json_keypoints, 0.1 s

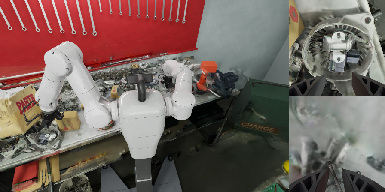R 604 -318 29, 14 -6 -99, 91 39 11, 16. L 146 559 171, 9 36 -93, -99 17 -3, 39. Camera -577 62 958, 76 -10 -65, -13 -99 0
{"right": {"points": [586.9, -310.8, 147.8, 587.5, -324.6, 27.3, 620.5, -310.4, 31.2]}, "left": {"points": [135.0, 515.9, 282.3, 117.0, 564.2, 170.0, 175.4, 554.4, 172.0]}}

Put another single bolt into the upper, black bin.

{"right": {"points": [589.9, -310.0, 133.7, 590.1, -323.8, 13.0, 623.8, -309.2, 17.1]}, "left": {"points": [135.3, 516.1, 282.3, 116.7, 564.6, 170.0, 176.3, 554.6, 172.1]}}
